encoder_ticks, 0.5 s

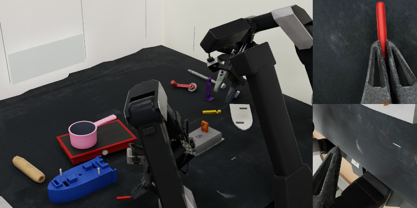R joints 10 94 -94 63 42 12, 323 -174 145, -9 73 -68, -10 -69 -72, 71. L joints -46 94 -48 42 65 -110, 247 265 33, 41 57 -71, 79 -61 -3, 7. Camera -491 881 843, 64 -60 -49, -68 -73 0
2157,3114,981,2770,2529,2180,71,1521,3121,1504,2531,2785,798,7

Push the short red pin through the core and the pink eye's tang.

2210,3148,968,2739,2515,2106,94,1516,2965,1472,2626,2794,873,0
